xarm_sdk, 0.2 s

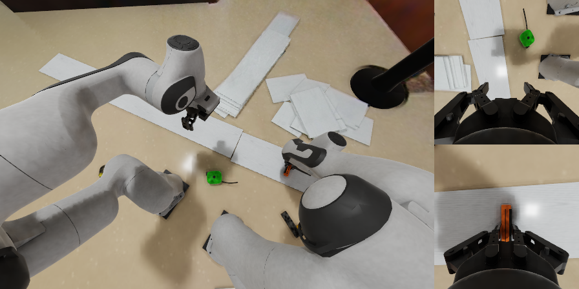R 460 -310 32, -14 -2 -99, -9 100 0, 24. L 316 192 288, -6 1 -100, -100 1 6, 85. Camera 113 -41 830, 28 18 -94, 54 -84 0
right.set_servo_cartesian([459.9, -310.3, 31.8, -179.7, -8.0, -175.1])
right.set_gripper_position(240)
left.set_servo_cartesian([315.8, 191.9, 287.9, 176.5, 0.4, -90.6])
left.set_gripper_position(849)

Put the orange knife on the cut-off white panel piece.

right.set_gripper_position(500)
